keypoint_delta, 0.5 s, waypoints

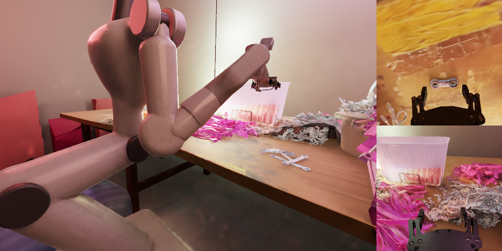R 321 0 794, 49 27 83, 86 -2 -51, 70. L -168 210 1137, 0 100 -1, -44 0 90, 70. Camera 244, 0 20 98, 100 0 0

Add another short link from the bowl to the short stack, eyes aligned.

L475430532470504466550496526
